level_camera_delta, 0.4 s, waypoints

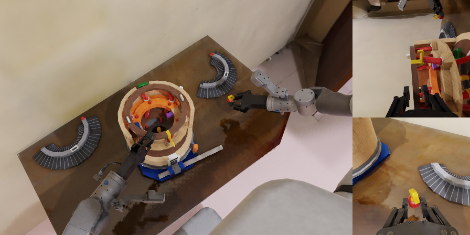R 213 809 519, -79 50 35, 40 -1 92, 22. L -74 671 302, 55 -1 83, 0 100 1, 25. Camera 901, 0 88 48, 100 0 0

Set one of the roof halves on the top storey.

R414445368498472501485 L434524468494482479522
